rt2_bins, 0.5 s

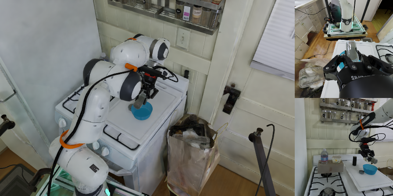R 465 -52 184, -77 8 -63, 11 99 0, 43. Camera -289 -394 1123, 62 25 -74, 37 -93 0

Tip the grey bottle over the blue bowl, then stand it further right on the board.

0 135 124 130 120 59 128 247
